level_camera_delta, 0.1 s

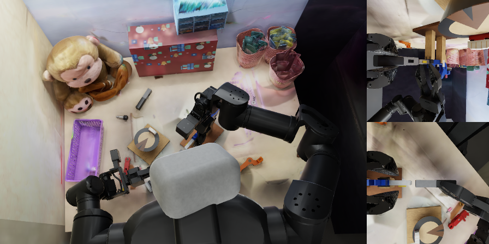R 8 1132 350, -22 94 -26, -77 -1 64, 33. L -70 1148 261, 94 1 35, 1 -100 0, 22. Camera 1266, -2 93 35, 100 2 0

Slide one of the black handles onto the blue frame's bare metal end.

R497505497500500500502 L500500500500500500478
